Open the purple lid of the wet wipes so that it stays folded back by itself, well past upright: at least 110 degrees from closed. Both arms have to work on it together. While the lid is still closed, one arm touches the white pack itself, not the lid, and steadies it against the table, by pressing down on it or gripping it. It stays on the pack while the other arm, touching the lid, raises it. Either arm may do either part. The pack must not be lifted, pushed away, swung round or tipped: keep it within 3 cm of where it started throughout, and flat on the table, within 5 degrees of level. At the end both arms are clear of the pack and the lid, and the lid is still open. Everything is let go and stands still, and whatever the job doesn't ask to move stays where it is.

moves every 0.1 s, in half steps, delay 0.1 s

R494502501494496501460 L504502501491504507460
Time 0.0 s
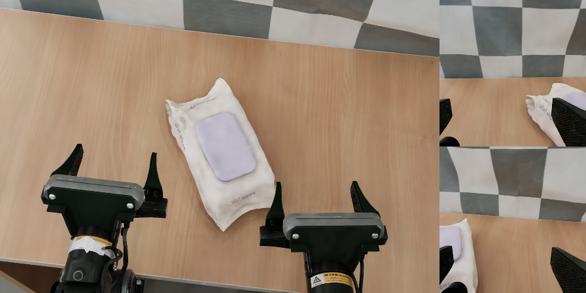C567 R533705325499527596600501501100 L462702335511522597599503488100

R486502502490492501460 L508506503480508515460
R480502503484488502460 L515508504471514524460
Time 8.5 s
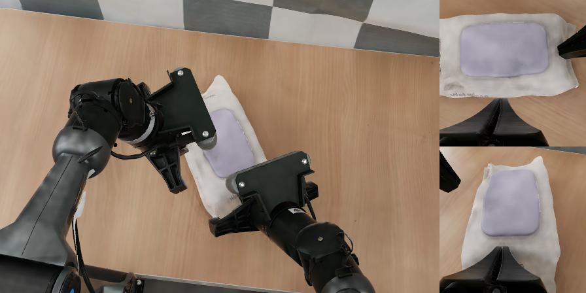C567 R506722331458566562589518541000 L484715341533593514535501406000

R516534482489504493500 L508498497
R516534482489504493500 L508498497
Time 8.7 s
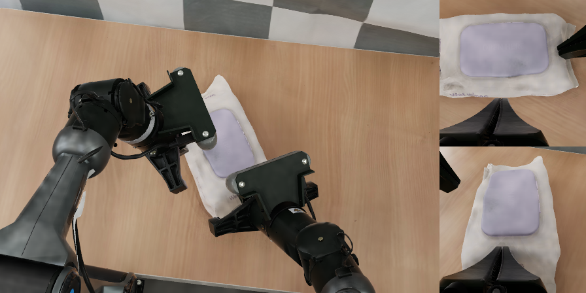C567 R506722331458566562589519541000 L484715341533593514535501406000

R516534482491502493500 L508500499
R516534482491504493500 L508500497
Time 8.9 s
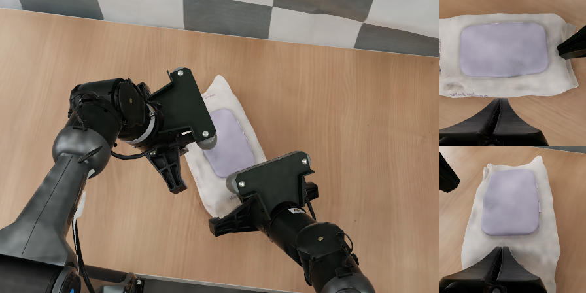C567 R506722331458567562589518541000 L484715341533593514535501406000

R513534480491502493500 L508500497
R515534480489502493500 L508498499
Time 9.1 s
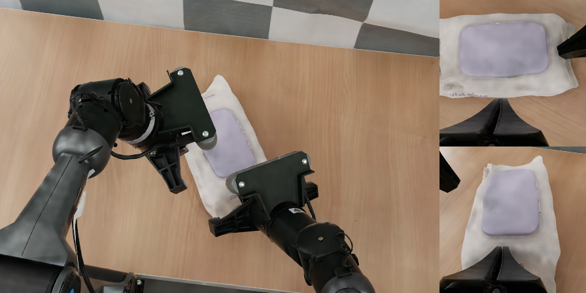C567 R506722331458566562589518541000 L484715341533593514535501406000

R516534482489504493500 L508498497
R515534480489504493500 L506518503496504499500
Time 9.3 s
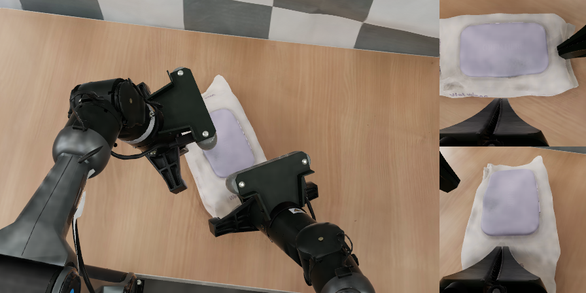C567 R506722331458566562589518541000 L484715341533593514535501406000

R516532482489502493500 L507536509496506499500
R516532482489504493500 L507542507498506498500
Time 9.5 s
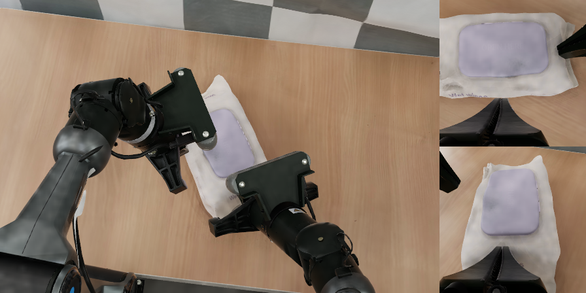C567 R506723330458567562589518541000 L484716341533594511533500406000

R514532482491502493500 L507542505
R514532482491502495500 L509532505
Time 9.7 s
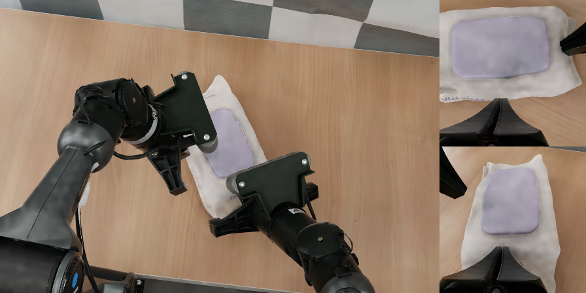C567 R506723330458567561589519541000 L484720341533594511532500405000

R514530484491504493500 L511526507
R514532482491502493500 L517516508
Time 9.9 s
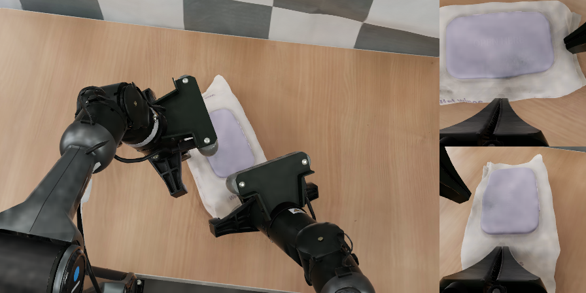C567 R506723330458567561589519541000 L485722342533594511532500405000

R516532482491504493500 L521508507
R514530482491502495500 L525504507
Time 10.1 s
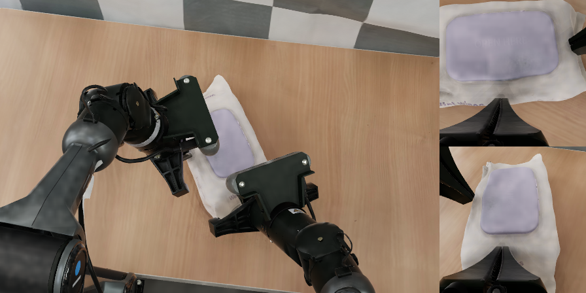C567 R506723330458567561589519541000 L486723342533594511531500405000

R514532482491502493500 L525500509
R514532482491502493500 L526496513
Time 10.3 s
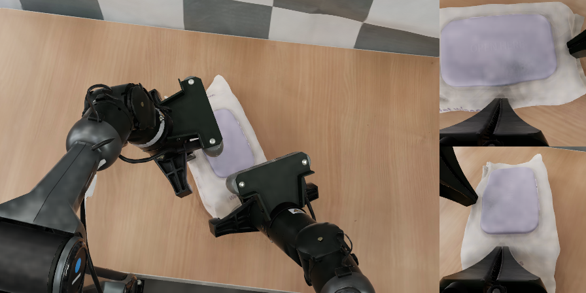C567 R507723330458567561589518541000 L487723342534594511531500405000

R514532482491502493500 L526494513
R514532482491502495500 L522490511
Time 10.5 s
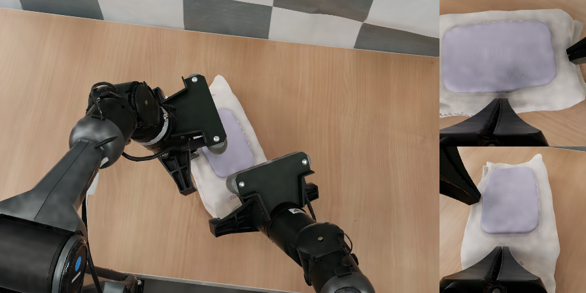C567 R507723330458567561589518541000 L489722343534593511531499405000

R514532482491502495500 L517488510
R513532480491502493500 L515480508
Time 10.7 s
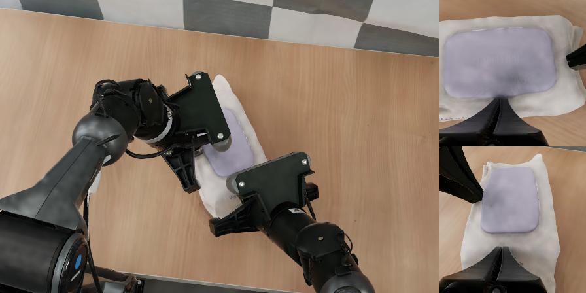C567 R507723331459567562590518541000 L489721344534594511532500405000

R513534480491502493500 L517472506
R513534480491502495500 L521464509499500492500
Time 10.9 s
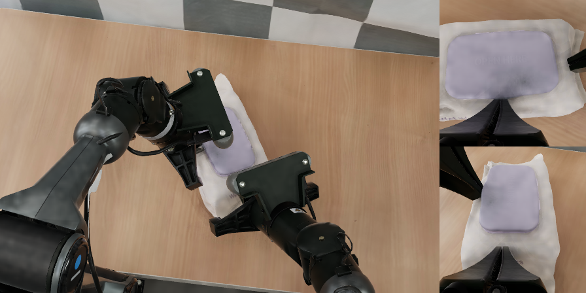C567 R507723331459567562590518541000 L490720345534593513532501405000

R513534478491502495500 L523458509500500488500
R513534478491502495500 L530456514502502486500
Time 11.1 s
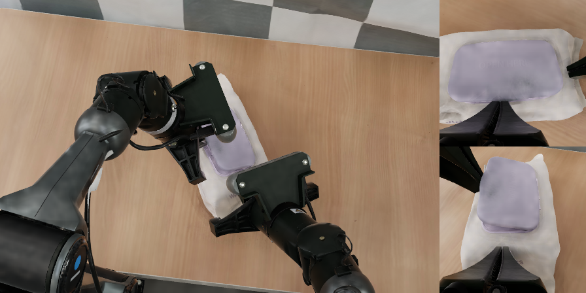C567 R507723331458567562590518541000 L492717346535593513532500405000

R515534478489502493500 L537454517502500482500
R513534478489502493500 L543458522504500481500
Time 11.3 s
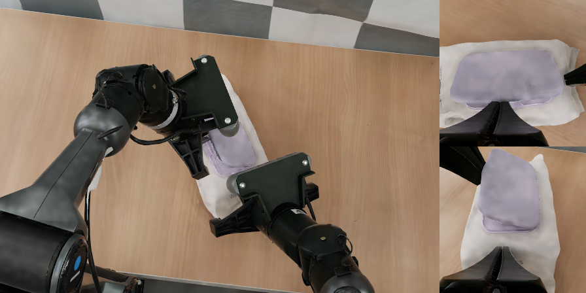C567 R507723331458566562590518541000 L494714348539591514532501405000

R515534480489504493500 L550464524503500479500
R513532480489502493500 L556476527503502479500
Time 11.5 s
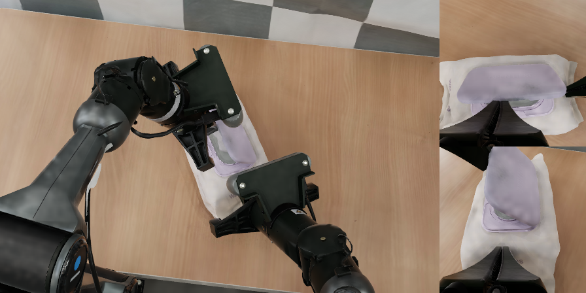C567 R507723331459567562590518541000 L497710350543589516533501406000

R513532480489502495500 L560484528503502479500
R513534480489502495500 L565494532504502481500
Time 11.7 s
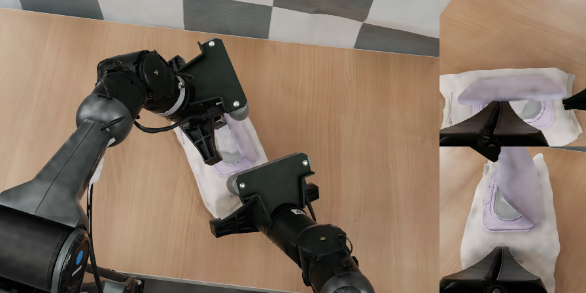C567 R507723330459567562590518541000 L501709351548587515532499405000

R513532480491502495500 L563500534504500485500
R513532480491502493500 L548502526503500490500
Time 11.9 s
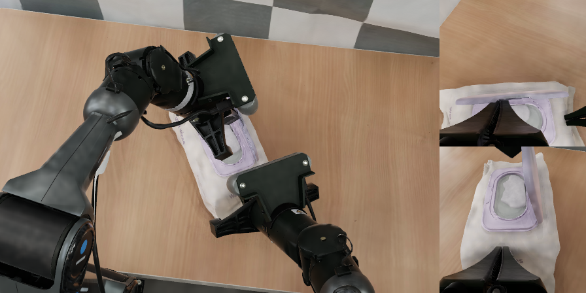C567 R507724331458567562590518541000 L505710353551585516532498405000

R513534480491502493500 L539508521503498494500
R513534478489502493500 L535510517
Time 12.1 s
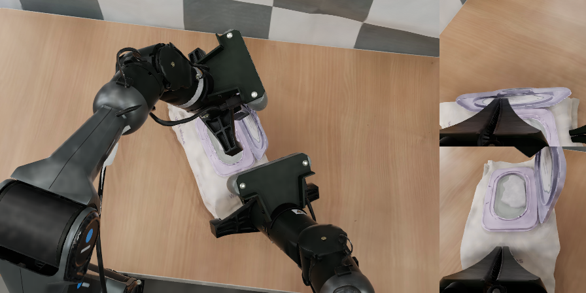C567 R507724331458567562589518541000 L508711355552584516532499405000

R513534478489502493500 L535512517
R513534478489504495500 L530510514
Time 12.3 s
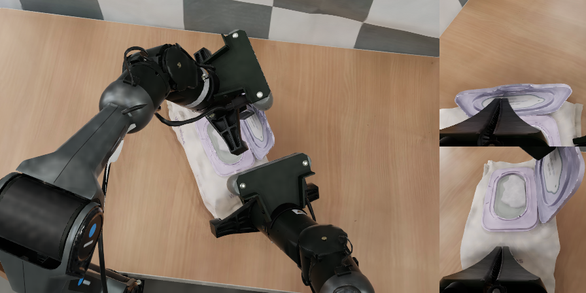C567 R507724331458567562590518541000 L510712356552584516531499405000

R513532480489502493500 L524508513
R513534478489502493500 L522508511
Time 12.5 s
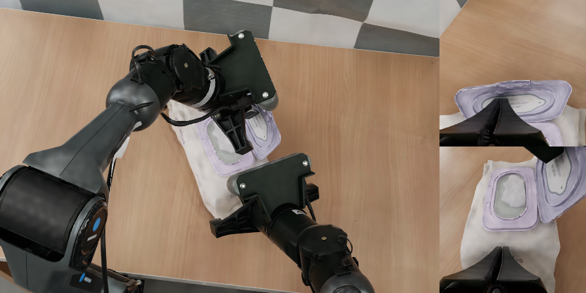C567 R507724331458567562590518541000 L512713356552584517531500405000

R513532480489502493500 L522510511
R513532480491502493500 L522510511
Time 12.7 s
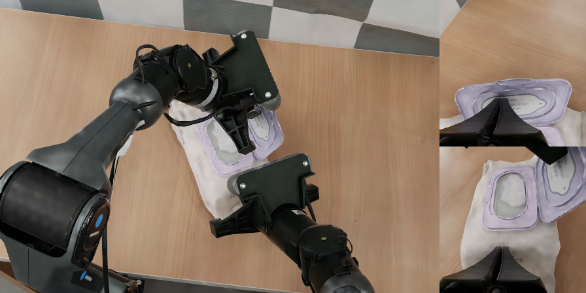C567 R507724330458567562590518540000 L512714357552584517531500405000

R513532480491502495500 L519508509
R513532480491502493500 L515504508
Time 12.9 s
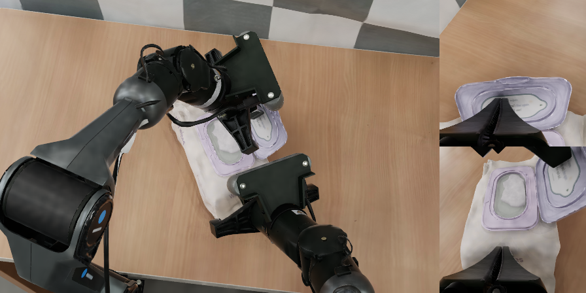C567 R507724330458567562590518541000 L513715357552584517532499405000

R513534478491502493500 L513500506
R515534480489502493500 L511498507
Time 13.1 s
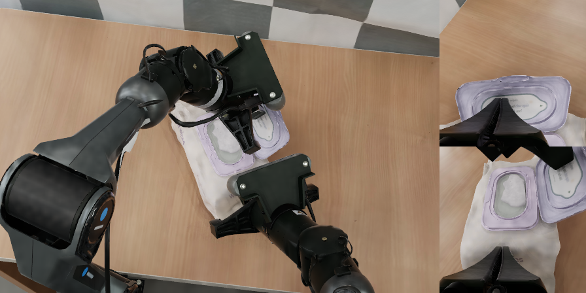C567 R507724330458567562590518541000 L514715357552584517532499405000

R513534478489502493500 L511498505
R513534478489502495500 L509498505
